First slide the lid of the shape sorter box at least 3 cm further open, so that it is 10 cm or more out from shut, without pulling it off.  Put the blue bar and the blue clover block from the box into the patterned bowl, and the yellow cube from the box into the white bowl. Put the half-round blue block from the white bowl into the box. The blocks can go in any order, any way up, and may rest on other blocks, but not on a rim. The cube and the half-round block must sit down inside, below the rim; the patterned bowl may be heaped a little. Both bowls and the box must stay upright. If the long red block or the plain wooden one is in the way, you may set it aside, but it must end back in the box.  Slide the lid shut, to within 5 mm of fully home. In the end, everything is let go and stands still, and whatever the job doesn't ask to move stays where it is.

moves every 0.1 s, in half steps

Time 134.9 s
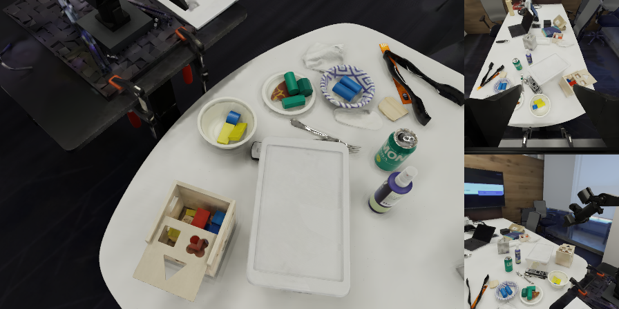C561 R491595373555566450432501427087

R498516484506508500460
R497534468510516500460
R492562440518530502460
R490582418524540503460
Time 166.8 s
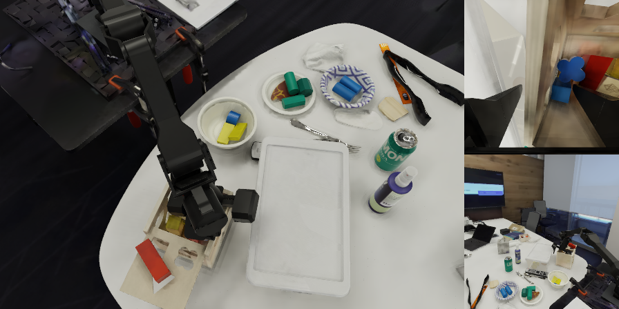C561 R498689311534594493408534520085

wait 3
R502502500
R504500500500500498500
R504500498
hold
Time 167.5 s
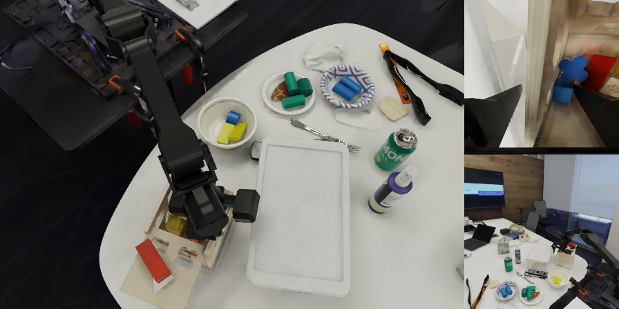C561 R499689311534594493408535520085

R500494500500502500495
R500488498
R500488500
R502488498498500500500
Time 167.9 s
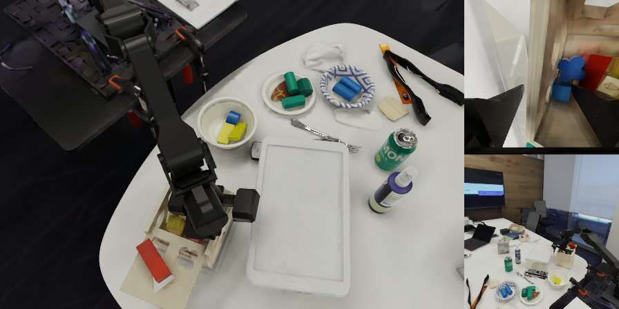C561 R498688311534594493409535521079

R500488498
R502486500
R502490500
R502494498
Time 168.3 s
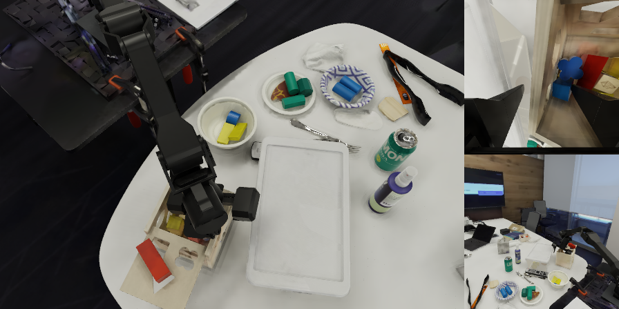C561 R498686311534594492409535521079

hold
hold
hold
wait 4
R498502498498502500500
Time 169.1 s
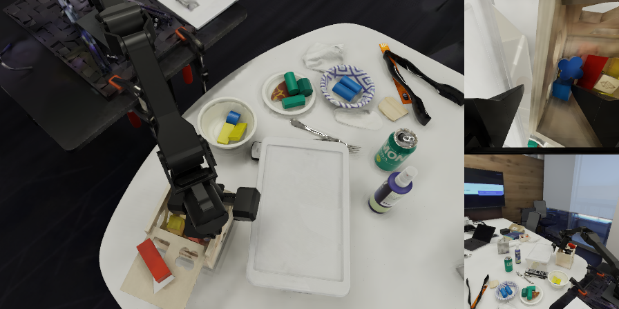C561 R499686311534594492409535520079

R498506496
R498506496500504500500
R498504494
R498504494500504500500
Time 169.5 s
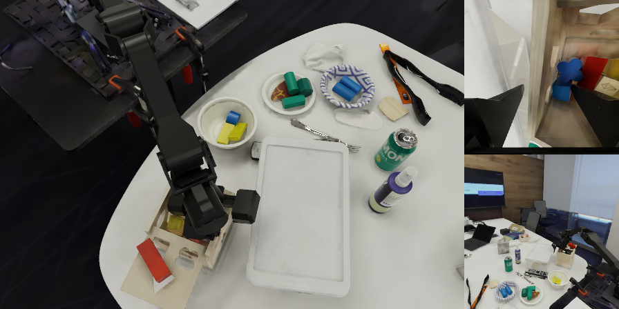C561 R498687310534594491409535522079

R498504494498504500500
R498506498500502502505
R498506502500500502505
R498506504500498502500
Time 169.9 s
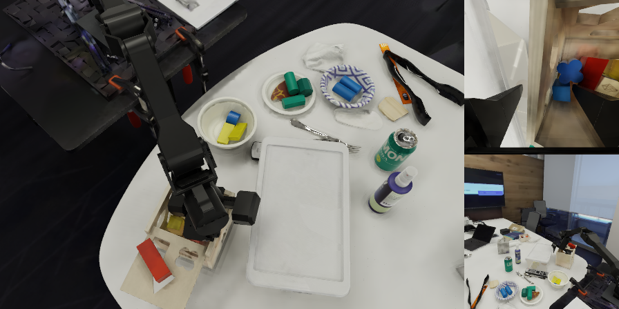C561 R498687310534594490409535523083

R500512506
R502510504502496500500
R502514506
R500508502
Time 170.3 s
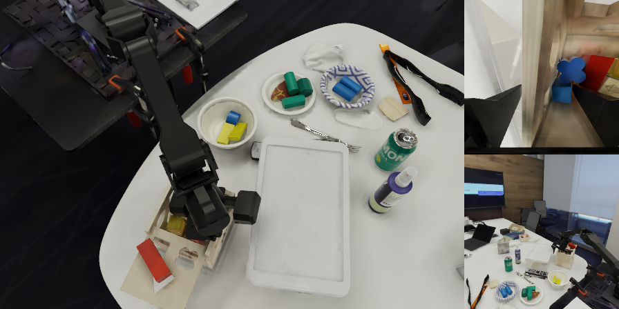C561 R499689311534594491409535522083

R498504502
hold
R498502502
R498500500
hold
R500500498
R502500496498502500500
